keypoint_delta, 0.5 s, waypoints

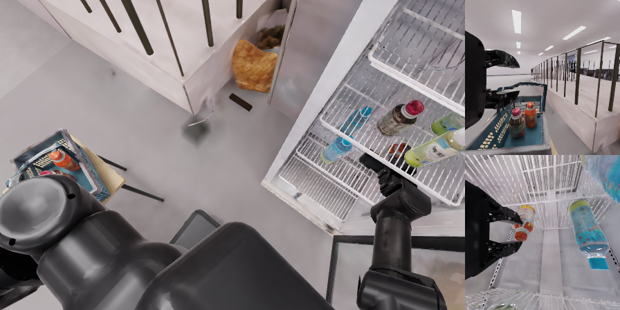R 610 812 278, 55 53 64, 35 -85 40, 46. L -568 654 140, -49 16 85, 9 99 -13, 59. Camera 937, 0 95 32, 100 0 0

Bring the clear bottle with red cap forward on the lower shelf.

R501502500501497500499505498 L500500500500505500499496501
